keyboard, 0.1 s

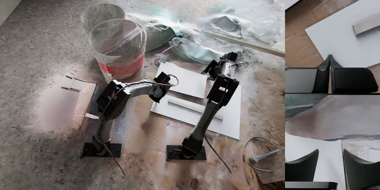R 440 865 699, -20 78 59, 77 50 -40, 58. L 88 870 496, 30 91 29, 70 0 -72, 0. Camera 896, -1 85 53, 100 1 0

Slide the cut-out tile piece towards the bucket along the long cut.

R> a4 x1
